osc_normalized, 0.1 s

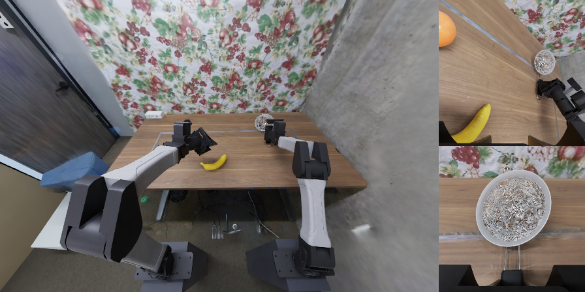R 670 -309 21, 90 -5 -44, -5 -100 2, 27. L 438 78 174, 70 -50 -50, 5 -67 74, 50. Camera 5 41 634, 69 0 -73, -2 -100 -2

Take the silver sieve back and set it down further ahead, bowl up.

[0.006, -0.001, -0.010, -0.002, -0.006, -0.002, 1.00, 0.004, 0.005, -0.001, 0.000, 0.000, 0.000, -0.34]
